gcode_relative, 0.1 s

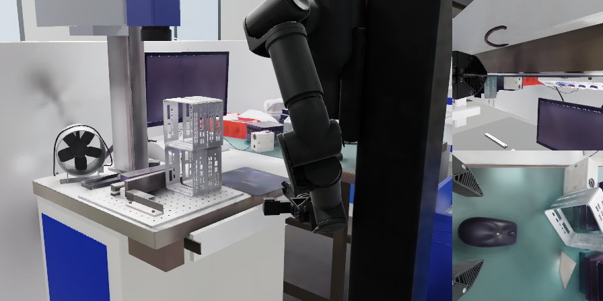R 222 -485 56, 62 -16 -76, -25 -97 0, 88. L 175 -80 -6, 81 -59 1, 0 1 100, 2. Camera -657 1115 456, 66 -72 -23, -74 -67 0

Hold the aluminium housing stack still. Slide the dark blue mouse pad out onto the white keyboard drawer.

T1 G91 G1 X2.2 Y-1.4 Z-3.8 A0.0 B0.0 C0.0 S88.8
T2 G91 G1 X-0.5 Y0.9 Z-0.2 A0.0 B0.0 C0.5 S14.7
